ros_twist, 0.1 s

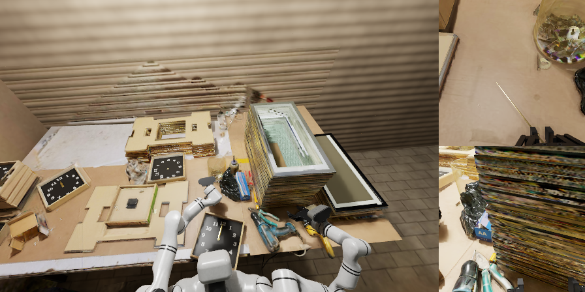R 325 -421 174, 73 30 -62, 38 -92 0, 62. L 518 17 28, 40 4 -91, 12 -99 1, 16. Camera -68 -17 1131, 69 -4 -72, -8 -100 -3

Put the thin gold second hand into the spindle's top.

right_twist: {linear: {x: 0.000, y: 0.000, z: 0.000}, angular: {x: 0.00, y: 0.00, z: 0.00}}
right_gripper: {position: 0.062}
left_twist: {linear: {x: 0.015, y: 0.002, z: -0.027}, angular: {x: -0.01, y: -0.04, z: 0.04}}
left_gripper: {position: 0.015}
